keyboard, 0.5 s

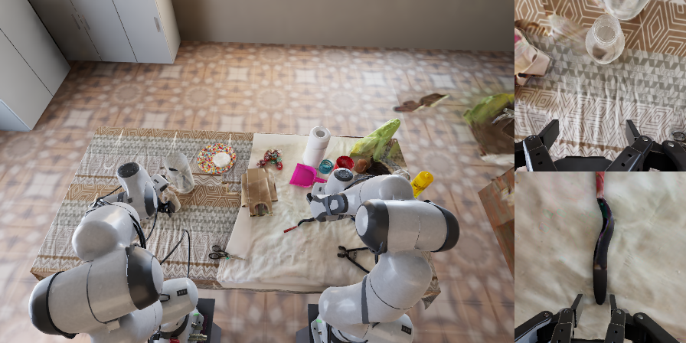R 321 1210 545, 0 100 0, -40 0 91, 39. L -397 1082 479, 0 100 0, 100 0 8, 88. Camera 1229, 1 84 54, 100 -1 0

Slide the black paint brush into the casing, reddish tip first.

R> x38 L> x1
